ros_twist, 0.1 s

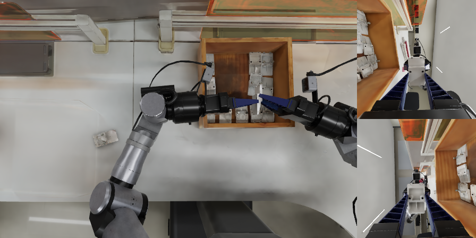R 401 -40 246, 41 91 0, 0 0 -100, 45. L 387 -20 246, 14 -99 0, -1 0 100, 44. Camera 303 204 952, 5 -2 -100, 0 -100 2

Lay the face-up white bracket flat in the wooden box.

right_twist: {linear: {x: 0.000, y: 0.000, z: 0.000}, angular: {x: 0.00, y: 0.00, z: 0.00}}
right_gripper: {position: 0.028}
left_twist: {linear: {x: 0.003, y: 0.001, z: 0.009}, angular: {x: 0.00, y: 0.00, z: 0.00}}
left_gripper: {position: 0.028}
